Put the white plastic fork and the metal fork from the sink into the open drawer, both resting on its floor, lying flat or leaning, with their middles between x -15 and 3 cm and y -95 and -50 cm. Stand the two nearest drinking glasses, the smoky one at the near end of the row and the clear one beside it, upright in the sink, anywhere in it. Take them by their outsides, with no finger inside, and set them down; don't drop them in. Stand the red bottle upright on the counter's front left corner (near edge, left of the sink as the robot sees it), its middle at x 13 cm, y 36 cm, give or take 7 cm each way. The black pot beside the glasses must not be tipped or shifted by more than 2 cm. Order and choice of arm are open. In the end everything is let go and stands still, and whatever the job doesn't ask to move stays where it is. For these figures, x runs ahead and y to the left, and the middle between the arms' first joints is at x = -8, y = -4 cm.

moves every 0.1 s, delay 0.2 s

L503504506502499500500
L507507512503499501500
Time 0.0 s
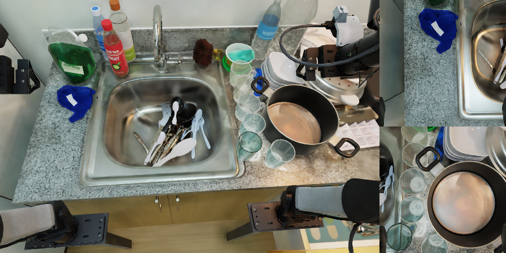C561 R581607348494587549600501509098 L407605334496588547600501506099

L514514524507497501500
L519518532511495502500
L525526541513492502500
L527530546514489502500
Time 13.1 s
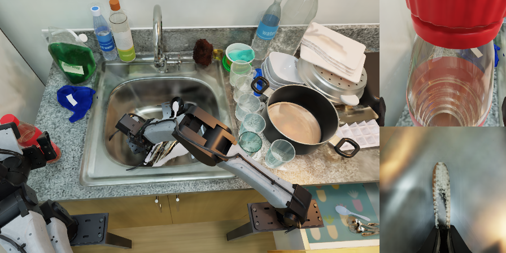C561 R456724353475591534579500561009 L394647321470540587594499533098

R501488498499499499491
R500485498499506500491 L501493497
R499482499499513500491 L502486494
R498480499499523502491 L504475491
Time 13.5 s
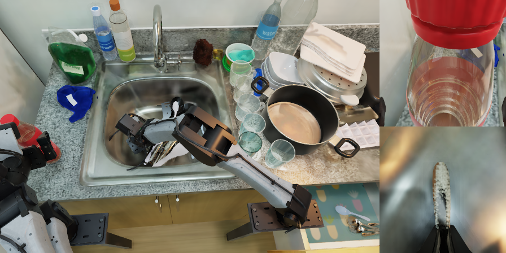C561 R457724354476591534580498560009 L394647321470541586594498533098

R493478500500530504491 L505469490
R490469501502531506491 L505464490501501503500
R489458502503530508491 L505461490501502503500
R498435499504522509491 L504455494500502503500
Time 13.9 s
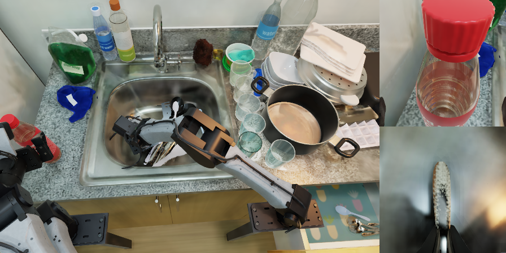C561 R461723352490593535590493543009 L395640317469542586594497535098

R503414496505514511491 L503451499498503501500
R515397492504509511491 L504451505496504500500
R520386495505507513491 L504452509494505500500
R526386499506506513491 L515468521492510500500
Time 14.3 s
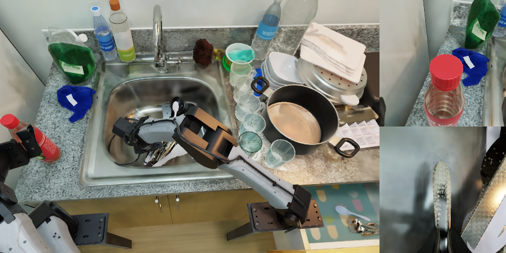C561 R469716349503593536597488523009 L397624314469541586594498535098

R534394498506506511491 L522483530489514500500
R542403497504506509491 L528502536486515499500
R545408496504506509491 L527509537485514499500
R548411496504507509491 L529518538485514499500
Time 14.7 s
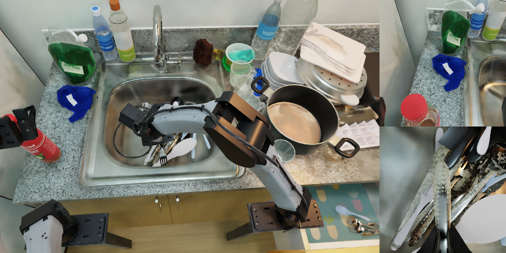C561 R482689345501592539598492518009 L406612322487547587599499515098

R550414497504508510491 L532524539486515500500
R557420498505510510491 L535537538487515499500
R561427499505511510491 L537544536489515499500
R567437498505513509491 L537556532489515498500
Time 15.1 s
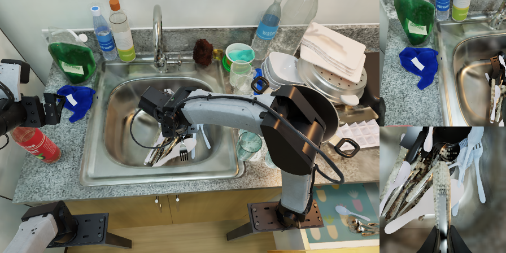C561 R501668342505592538599491510009 L419618336508561579600497493098

R571445498505514508491 L538571527486515497500
R575455498505516508491 L540578524484515496500
R577462499505517508491 L543577521485516495500
R579470499505517507491 L543577520486517494460
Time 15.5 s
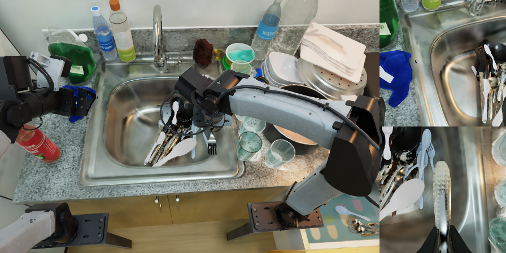C561 R525653341509592538600492495009 L430633349522568570597493476098

R578476498505516506491 L542578517485518494460
R578480495505516505492 L542579516485519494460
R577482492505515504492 L542577515486520494460
R576484487505515504492 L541570519488520493460
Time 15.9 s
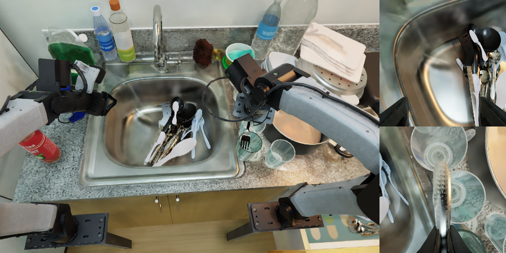C561 R553647342517592536595494470009 L443656360537575556591483462053

R575486483505515504492 L541564524491520492473
R573488477504516503492 L541562525492521491489
R571490473504516503492 L541563522491521491500
R567492468505516502492 L538558519492520491500
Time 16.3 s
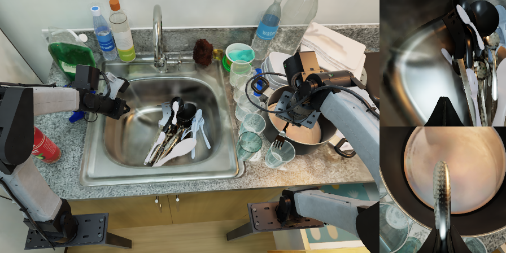C561 R582646339525592530584496445009 L454681368550579536582470451000

R564493464506515501492 L535553514493518492500
R560493461507515500492 L530544509494516493500
R559494459507516499492 L526538506495514494500
R556495456506516499492 L521528502497511495500
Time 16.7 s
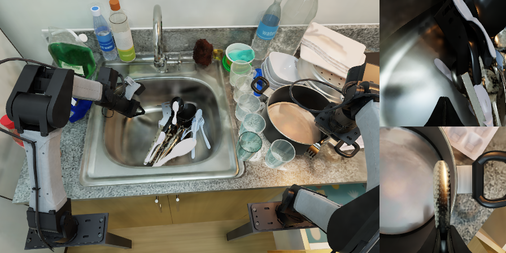C561 R608648327530593520564496423009 L463700377561577519570459442000

R554497454506516498492 L517522499498509496500
R552499453505516498492 L512515494498506497500
R551500452505516498492 L510512492498505498500
R547498457504515497492 L508511490498504499500
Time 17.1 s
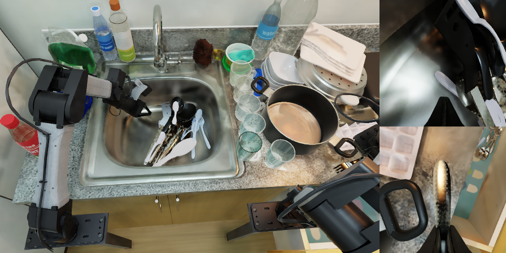C561 R630650310534593511538497408009 L468707381565575512564455437000

R545493462505513496492 L507511490498504499500
R541486472505510493492 L507512489497503499500
R540479478505509491492 L507512490497503499500
R532477487505505490492 L506510491497503500500
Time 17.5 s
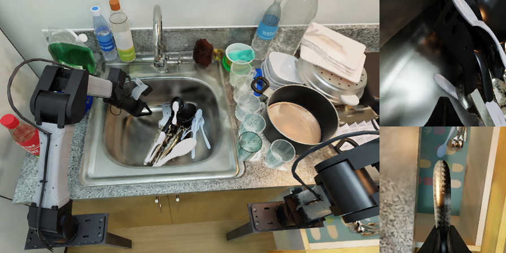C561 R644657292530595501515497401009 L468707381566574512562454436000

R527476492504503490492 L503505494
R519475499504500490492
R516474503504499490492 L500499502
R514473504504499490492
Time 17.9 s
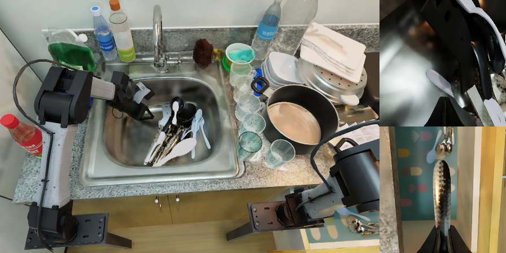C561 R651659286529596499506497400009 L470710378567574507560452436000

R514473504504499490492
R513474504504499490492
R513474504504499490492
R510478503504499491492
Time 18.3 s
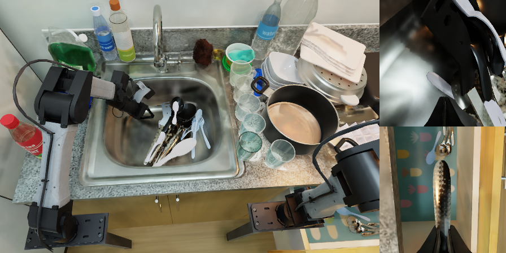C561 R652658286530595499506497400009 L470710379567574508560453436000

R506482503503499493492
R502489502501499496492
R501495501
hold
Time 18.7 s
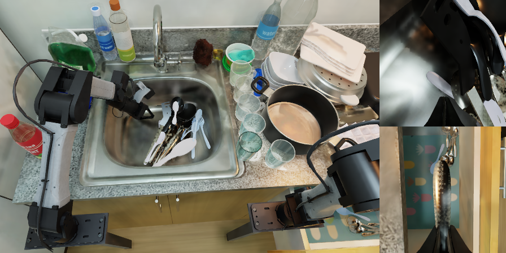C561 R655653286537593502506500400009 L470710379567574508560453436000

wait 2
R500508500
R500516500
R498536500 L505504501
R491558499500500504492 L511509501
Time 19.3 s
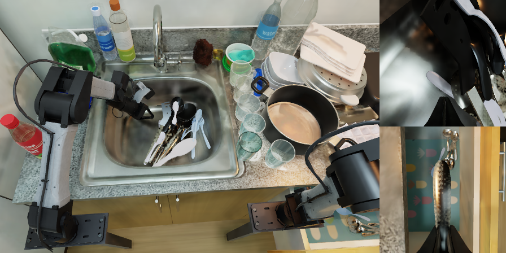C561 R656652287540592502507500400009 L470710378567574508560453436000

R485579499499500508492 L519514501
R483591499499500509492 L525517502
R480597498499500510492 L525517503
R477597498499500511492 L523516504
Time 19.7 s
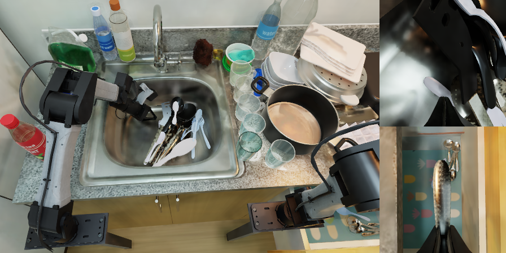C561 R660665287546589503507500400009 L474713378567574507559452435000

R476595497499500511492 L513514504500497501500
R475594497499500511492 L506513504500496501500
R473593496499500511492 L500512504500496502500
R471592494499500511492 L499512504500497502500
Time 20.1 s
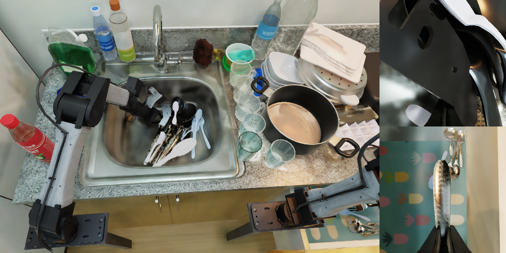C561 R661692288546589504507500400009 L481718378568573506558452434000

R469591492499500510492 L499511504501498502500
R468590490499500510492 L499510505
R469589490499500510492 L499507504
R477585491499500508492 L499504504
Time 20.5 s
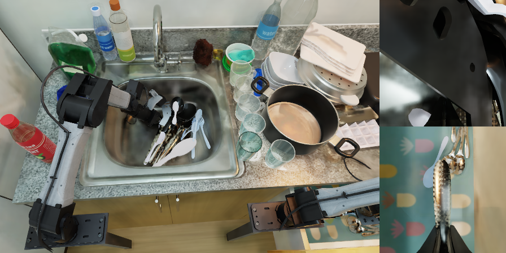C561 R659723286544590503507500400009 L481722378568573506559451435000

R483579492499500506492 L498504503
R481576492499500506492 L498504503
R480567492500500505492 L498504503
R479559493500500505492 L498504502
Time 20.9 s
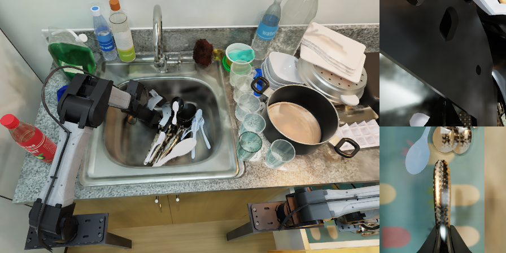C561 R658746284542591503507500400009 L481722379568573507558451435000

R480547495500500505492 L498503502
R481538497500500505492 L498503501
R481529498500500505492 L499502500
R480524498500500505492
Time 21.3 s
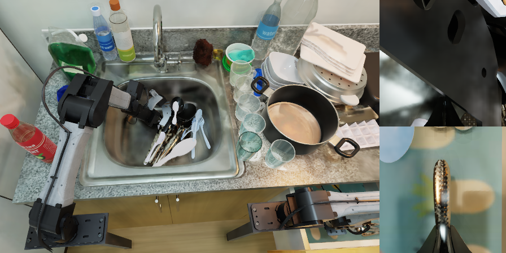C561 R658763283541591503507500400009 L481723379567573508559452435000

R479517498500500505492 L499502499
R478513498500500505492 L499502499
R478510498500500505492
R479509498500500505492
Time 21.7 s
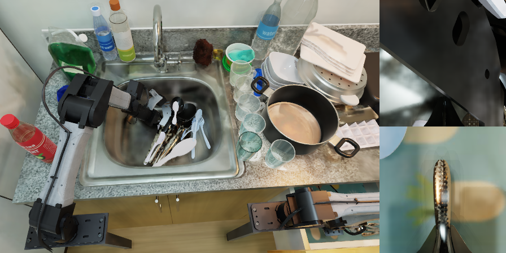C561 R658768283541591503507500400009 L481723380567574508560453435000

R478509498500501505492
R478509498500501505492
R480508498500501505492
R485505499500501503492
R492502499
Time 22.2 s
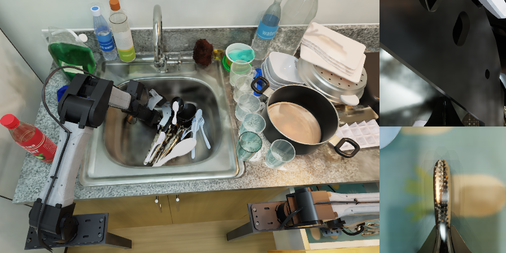C561 R656770282540592503508500400009 L481723380567574508560453435000

R494501500
R495501500
R497500500
hold
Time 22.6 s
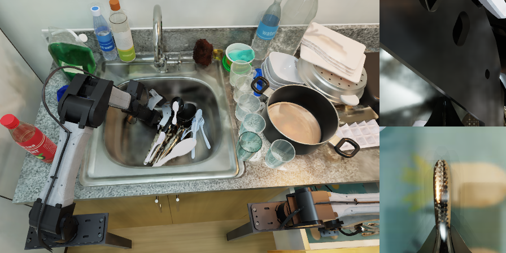C561 R654770282539592503507500400009 L481723380567574508560453435000

hold
hold
hold
L500503499
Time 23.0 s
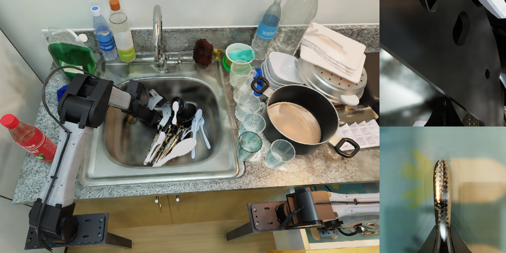C561 R653770282539592503507500400009 L481723380567574508560453435000

L500504499
L500504499
L500504499
L500504499
L500504499
L500504499
L500504499
L500504498
L500504498
L499504498
L499504498
L499504498
L499504498
L499504498
R501500500500499500521 L494503497500498503500
R501500500500499500521 L488502495500496505500
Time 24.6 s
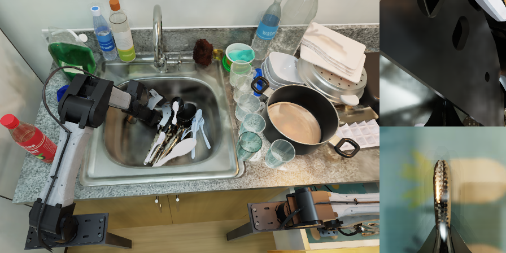C561 R653770282539592503507500400009 L481723380568573508559453435000

R500500500500499500515 L480502491502491510500
L472502487503485515500
R500492500 L465502486502481520500
R501484500 L463502487502479522500
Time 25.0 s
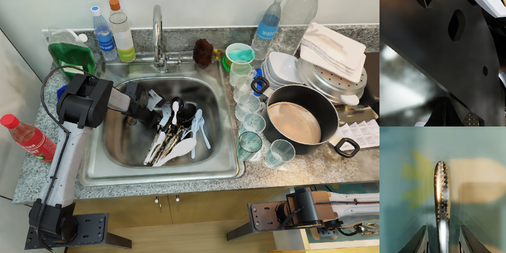C561 R653770282539592503507500400028 L480723379566574514562457434000

R503466501 L463502489503480522500
R515448503 L463502490503480521500
R523428506500500495500 L467502492501483518500
R523418507500500495500 L472502492500485515500
